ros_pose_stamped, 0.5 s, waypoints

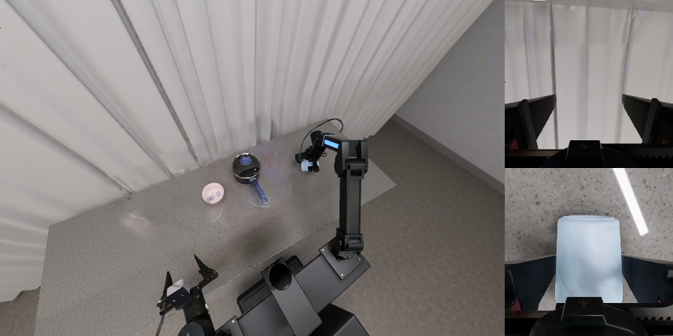R 398 -496 40, 1 0 -100, -83 56 -1, 70. L 246 251 281, 99 0 -15, -1 100 -3, 85. Camera 127 69 884, 44 -27 -85, -52 -85 0
right_pose: {position: {x: 0.3983, y: -0.4962, z: 0.0401}, orientation: {x: -0.467, y: 0.884, z: -0.002, w: 0.007}}
right_gripper: {position: 0.0698}
left_pose: {position: {x: 0.2461, y: 0.2509, z: 0.2814}, orientation: {x: -0.012, y: 0.758, z: -0.008, w: 0.652}}
left_gripper: {position: 0.0850}

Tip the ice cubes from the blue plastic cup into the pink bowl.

right_pose: {position: {x: 0.3975, y: -0.4951, z: 0.0303}, orientation: {x: -0.470, y: 0.883, z: 0.011, w: 0.015}}
right_gripper: {position: 0.0820}
left_pose: {position: {x: 0.2461, y: 0.2508, z: 0.2814}, orientation: {x: -0.012, y: 0.758, z: -0.008, w: 0.652}}
